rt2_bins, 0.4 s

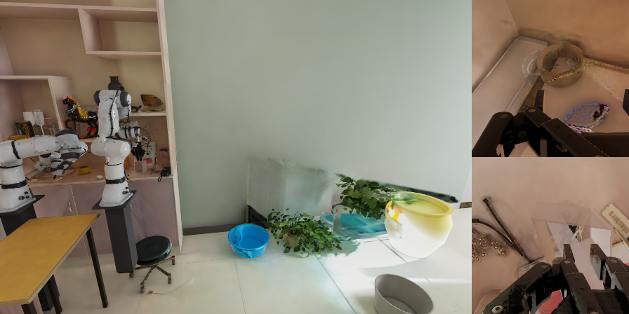R 503 -315 114, 5 -2 -100, 38 93 -1, 25. L 526 432 57, 70 44 -56, 45 -88 -14, 79. Camera -1484 -930 711, 95 -12 -29, -12 -99 0

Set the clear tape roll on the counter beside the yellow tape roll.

0 128 128 128 128 128 128 183 131 142 125 112 125 132 23
